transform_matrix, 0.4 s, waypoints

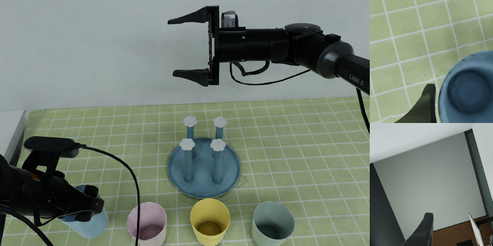R 467 44 304, 12 99 -7, -31 -3 -95, 89. L 241 233 139, 35 -17 -92, -21 -97 10, 75. Camera 10 31 573, 69 1 -72, -2 -100 -4
right matrix: 0.943 -0.308 0.124 0.467 -0.138 -0.025 0.990 0.044 -0.302 -0.951 -0.066 0.304; gripper: 0.089
left matrix: 0.914 -0.215 0.345 0.241 -0.164 -0.972 -0.171 0.233 0.372 0.099 -0.923 0.139; gripper: 0.075

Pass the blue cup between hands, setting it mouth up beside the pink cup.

right matrix: 0.943 -0.308 0.126 0.467 -0.140 -0.025 0.990 0.044 -0.301 -0.951 -0.067 0.304; gripper: 0.090
left matrix: 0.899 -0.236 0.368 0.237 -0.216 -0.972 -0.095 0.239 0.380 0.006 -0.925 0.099; gripper: 0.070
